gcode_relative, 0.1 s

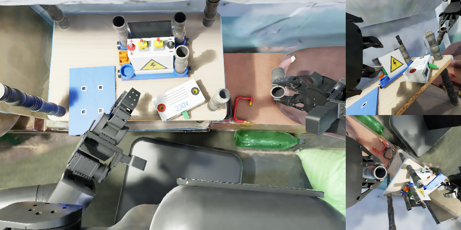R 350 -237 123, 31 60 -74, 73 35 59, 37. L 313 176 143, 90 -39 -19, 2 48 -88, 59. Camera 168 55 730, 16 1 -99, 5 -100 0

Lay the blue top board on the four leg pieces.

T1 G91 G1 X2.6 Y15.0 Z14.9 A2.7 B1.9 C-2.6 S25.1
T2 G91 G1 X-19.6 Y-0.9 Z-11.3 A-2.1 B-2.2 C0.2 S33.8
